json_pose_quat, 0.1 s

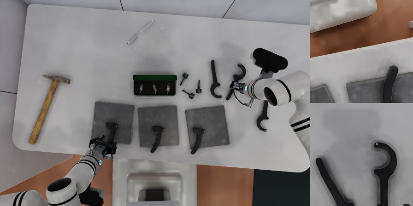R 399 -313 53, 12 -6 -99, -42 -91 1, 31. L 222 162 82, 27 -8 -96, 29 96 0, 28. Camera 303 -5 868, 6 0 -100, -2 -100 0
{"right": {"position": [0.399, -0.313, 0.053], "rotation": [0.017, 0.975, -0.213, 0.067], "gripper": 0.031}, "left": {"position": [0.222, 0.162, 0.082], "rotation": [0.140, 0.144, 0.979, -0.021], "gripper": 0.028}}

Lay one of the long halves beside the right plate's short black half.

{"right": {"position": [0.404, -0.313, 0.049], "rotation": [0.015, 0.975, -0.212, 0.068], "gripper": 0.032}}
